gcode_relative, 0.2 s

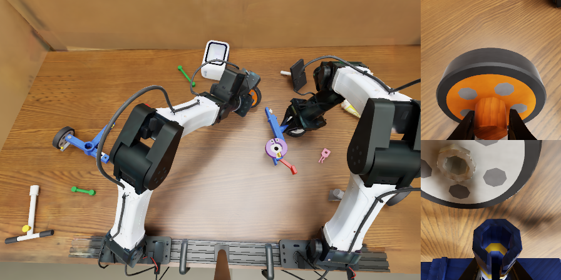R 368 -196 66, -13 49 -86, -96 -27 0, 20. L 482 -72 62, 55 -45 -70, -63 -78 1, 23. Camera 42 6 748, 38 5 -92, 2 -100 -5

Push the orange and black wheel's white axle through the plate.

T1 G91 G1 X0.0 Y0.0 Z0.0 A0.0 B0.0 C0.0 S0.0
T2 G91 G1 X-18.2 Y32.6 Z14.1 A-4.0 B-2.5 C13.5 S3.3
